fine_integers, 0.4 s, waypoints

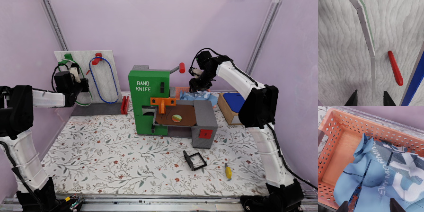R 542 -191 166, 48 19 -85, 37 -93 0, 51. L 572 434 214, 99 4 -16, 4 -100 -1, 35. Camera -174 6 647, 77 1 -64, 0 -100 -1
54209,-19087,16552,-28778,-5543,-8050,5059,57157,43366,21361,-23733,-384,-20105,3452

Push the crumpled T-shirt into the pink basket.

51726,-25149,17889,-28937,-4267,-8924,1511,56892,43353,21289,-23872,-421,-19996,3572
